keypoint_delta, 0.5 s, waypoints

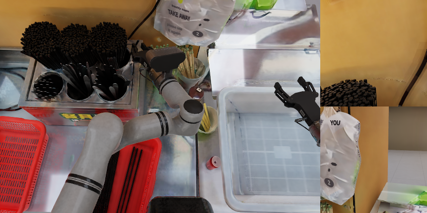R 374 637 303, -22 29 93, 97 -1 24, 66. L -69 678 457, -45 34 83, 88 35 33, 25. Camera 975, 0 94 35, 100 0 0

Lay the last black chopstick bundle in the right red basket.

L492508514478491492522509508
